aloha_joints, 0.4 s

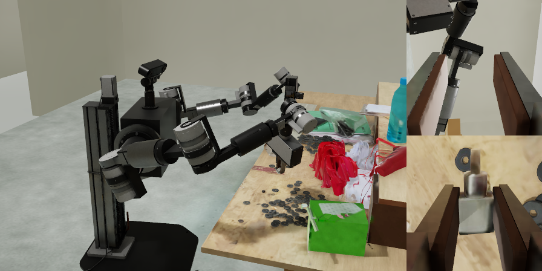R joints 21 62 2 -57 121 98 -1, 628 -316 119, -3 41 -91, 61 -71 -34, 15. L joints -13 86 141 52 39 57 -44, 651 -49 306, -13 -99 9, 1 9 100, 22. Torso joints 318. Base. Head -18 22. Camera 565 -1862 802, -13 93 -34, 99 14 0
[-0.222, 1.497, 2.461, 0.915, 0.679, 0.992, -0.771, 0.30, 0.374, 1.078, 0.036, -1.000, 2.120, 1.717, -0.026, 0.20, 0.318, 0.000, 0.000, 0.000, -0.312, 0.383]

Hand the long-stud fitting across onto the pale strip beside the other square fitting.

[-0.222, 1.497, 2.461, 0.915, 0.679, 0.992, -0.771, 0.30, 0.330, 1.092, 0.119, -0.940, 2.266, 1.647, 0.122, 0.00, 0.318, 0.000, 0.000, 0.000, -0.310, 0.383]
